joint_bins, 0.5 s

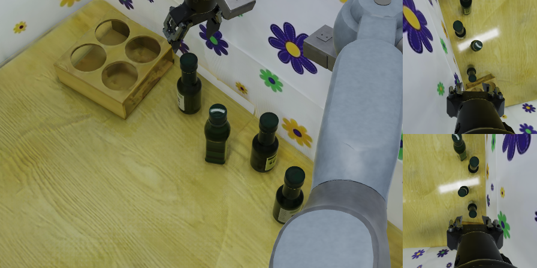R joints 41 64 -81 56 14 -33 -85, 617 -236 191, -3 -14 -99, 100 -10 -2, 63. L joints -43 -83 88 -47 -18 20 85, 643 115 194, 3 20 -98, -96 28 3, 64. Camera 123 -395 1065, 39 36 -85, 68 -73 0

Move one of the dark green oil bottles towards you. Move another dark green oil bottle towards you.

138 144 92 121 149 114 137 152 121 116 153 114 130 139 115 153
